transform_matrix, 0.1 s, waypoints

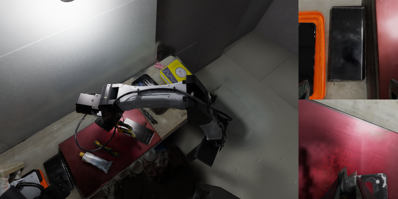R 419 -121 115, 24 1 -97, -1 -100 -2, 18. L 441 188 119, 47 -19 -86, -38 -92 0, 85. Camera 152 3 759, 25 -41 -88, -86 -52 0
right matrix: 0.970 -0.009 0.243 0.419 -0.013 -1.000 0.014 -0.121 0.243 -0.017 -0.970 0.115; gripper: 0.018
left matrix: 0.798 -0.383 0.466 0.441 -0.330 -0.924 -0.193 0.188 0.504 0.000 -0.864 0.119; gripper: 0.085

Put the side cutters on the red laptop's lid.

right matrix: 0.970 -0.067 0.235 0.422 -0.064 -0.998 -0.018 -0.098 0.236 0.003 -0.972 0.105; gripper: 0.003
left matrix: 0.796 -0.390 0.463 0.441 -0.334 -0.921 -0.201 0.188 0.505 0.006 -0.863 0.119
